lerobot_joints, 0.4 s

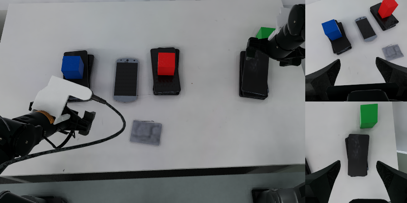R joints -2 103 -75 -3 57 11, 379 -318 106, 21 -3 -98, -22 -97 -2, 92. L joints -22 57 -29 -7 29 6, 230 196 118, 52 -21 -83, -38 -93 0, 93. Camera -13 11 728, 40 -2 -92, -2 -100 1
{"right_j1.pos": -2.4, "right_j2.pos": 102.5, "right_j3.pos": -75.5, "right_j4.pos": -3.3, "right_j5.pos": 57.1, "right_j6.pos": 10.9, "right_grip.pos": 99, "left_j1.pos": -22.3, "left_j2.pos": 57.5, "left_j3.pos": -28.9, "left_j4.pos": -6.8, "left_j5.pos": 29.4, "left_j6.pos": 5.8, "left_grip.pos": 99}

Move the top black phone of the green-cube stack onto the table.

{"right_j1.pos": -2.0, "right_j2.pos": 104.3, "right_j3.pos": -75.5, "right_j4.pos": -4.1, "right_j5.pos": 56.9, "right_j6.pos": 11.6, "right_grip.pos": 100, "left_j1.pos": -22.3, "left_j2.pos": 57.5, "left_j3.pos": -28.9, "left_j4.pos": -6.8, "left_j5.pos": 29.4, "left_j6.pos": 5.8, "left_grip.pos": 100}
